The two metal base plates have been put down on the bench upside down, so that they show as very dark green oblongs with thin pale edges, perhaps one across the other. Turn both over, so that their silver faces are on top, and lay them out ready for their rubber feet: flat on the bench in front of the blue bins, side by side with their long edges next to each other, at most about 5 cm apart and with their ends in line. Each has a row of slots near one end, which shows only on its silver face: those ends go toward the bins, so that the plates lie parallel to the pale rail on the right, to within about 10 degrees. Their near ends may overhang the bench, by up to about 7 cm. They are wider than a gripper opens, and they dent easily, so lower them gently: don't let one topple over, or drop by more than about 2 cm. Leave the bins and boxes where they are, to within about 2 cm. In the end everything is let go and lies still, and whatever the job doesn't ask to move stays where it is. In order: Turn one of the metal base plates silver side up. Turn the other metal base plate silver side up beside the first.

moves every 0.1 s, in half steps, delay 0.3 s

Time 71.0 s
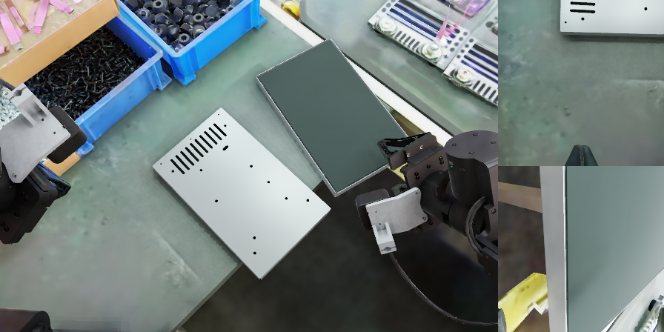C567 R539665323463567565468426558078 L436630303528590532571502430000

L497490482
L501492486
L504494490
L504494492
L504494494
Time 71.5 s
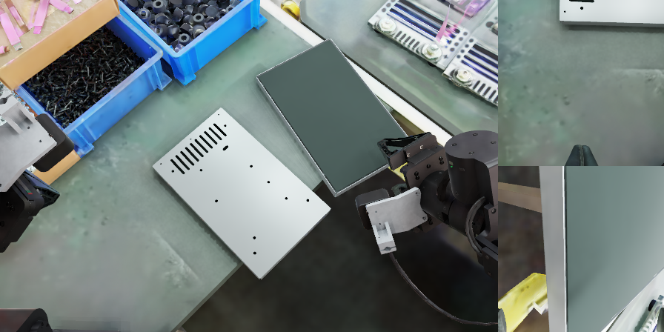C567 R539665323463567565468425558078 L434629301529590532571502430000

L502494494
L502496496
L502498496
hold
hold
